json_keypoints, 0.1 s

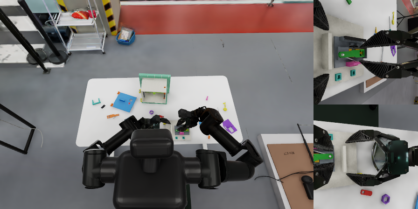R 355 -164 80, 0 51 -86, 100 1 1, 24. L 359 -123 19, 1 -86 -50, -100 -1 0, 83. Camera -122 -30 1256, 49 1 -87, 1 -100 -1
{"right": {"points": [354.4, -225.2, 183.1, 332.5, -164.0, 79.9, 376.7, -163.6, 80.2]}, "left": {"points": [357.4, -18.9, 79.1, 307.3, -123.3, 19.0, 409.9, -122.0, 18.8]}}

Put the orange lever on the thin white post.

{"right": {"points": [354.3, -225.1, 183.0, 332.1, -163.9, 79.7, 376.8, -163.5, 80.0]}, "left": {"points": [358.8, -2.5, 107.6, 329.6, -106.4, 46.6, 392.2, -105.1, 46.5]}}
